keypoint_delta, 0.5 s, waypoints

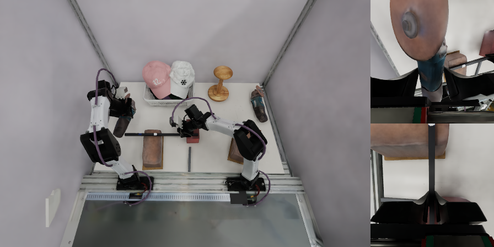R -32 887 447, -71 71 -2, -3 0 100, 14. L -349 787 522, 19 91 38, 98 -15 -12, 67. Camera 964, -1 86 51, 100 1 0

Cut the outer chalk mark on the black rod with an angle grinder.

R500500500500500514501500486 L500497499457504513537490503
